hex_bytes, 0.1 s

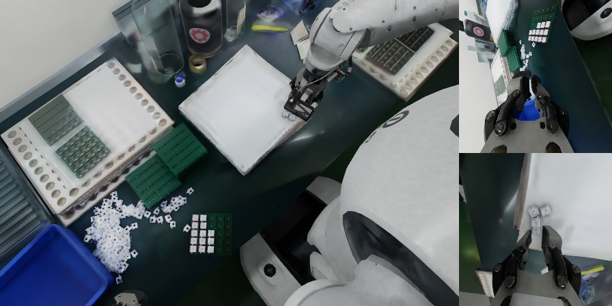R 199 747 382, -14 97 -20, -84 0 55, 20. L -201 690 -113, 37 58 73, 22 71 -67, 0. Camera 819, 0 95 30, 100 0 0

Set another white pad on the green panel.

800800800800800800D67800800800800800800FF6
